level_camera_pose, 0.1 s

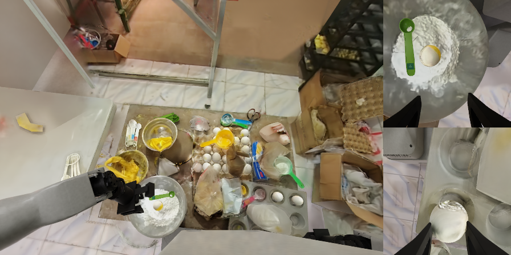R 447 875 -91, -30 95 -7, -1 7 100, 36. L -196 774 48, 35 91 -23, 13 -29 -95, 51. Base. Head 0 64. Camera 952, 0 90 43, 100 0 0
R612719227470595493499507600036 L451693262535591477513471405051 B500500500 E500500

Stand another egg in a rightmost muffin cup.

R612721228470595493499507600032 L451693262535591477513471405052
